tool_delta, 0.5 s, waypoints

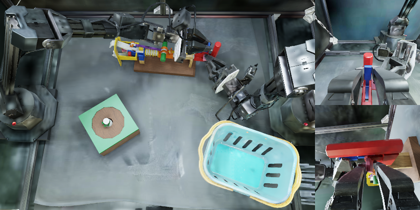R 156 758 420, -50 -4 86, -9 100 0, 9. L 154 716 444, 97 22 -11, -10 -3 -99, 10. Camera 862, -2 95 32, 100 2 0

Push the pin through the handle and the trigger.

R501501497499500497499 L500500500500501500490
